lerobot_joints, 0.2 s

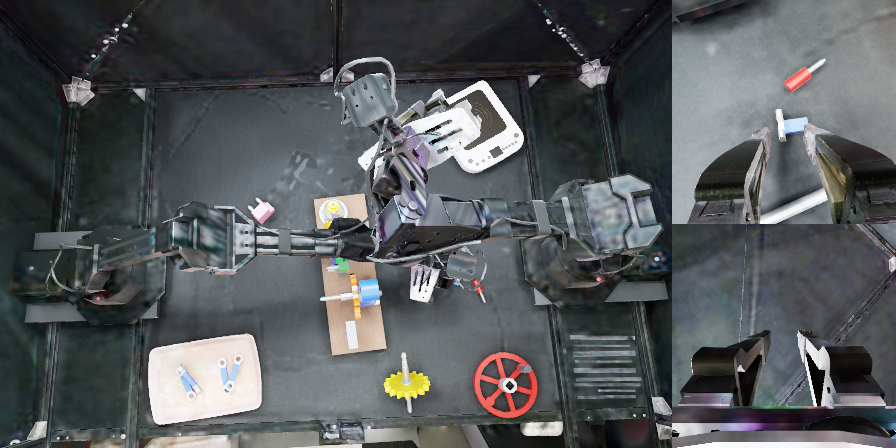R joints 5 18 -44 -74 120 28, 149 -110 449, 85 -29 -44, -11 72 -68, 23. L joints 1 49 -26 -23 23 37, -23 -218 43, -14 -70 -70, -96 26 -7, 23. Camera -158 24 1053, 23 -1 -97, -4 -100 0
{"right_j1.pos": 4.8, "right_j2.pos": 18.4, "right_j3.pos": -43.6, "right_j4.pos": -73.8, "right_j5.pos": 120.3, "right_j6.pos": 27.6, "right_grip.pos": 42, "left_j1.pos": 0.8, "left_j2.pos": 48.6, "left_j3.pos": -25.6, "left_j4.pos": -23.3, "left_j5.pos": 22.8, "left_j6.pos": 37.3, "left_grip.pos": 43}

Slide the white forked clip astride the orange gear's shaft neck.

{"right_j1.pos": 4.8, "right_j2.pos": 18.4, "right_j3.pos": -43.6, "right_j4.pos": -73.8, "right_j5.pos": 120.3, "right_j6.pos": 27.6, "right_grip.pos": 43, "left_j1.pos": 1.0, "left_j2.pos": 50.5, "left_j3.pos": -27.9, "left_j4.pos": -22.0, "left_j5.pos": 23.6, "left_j6.pos": 31.6, "left_grip.pos": 42}
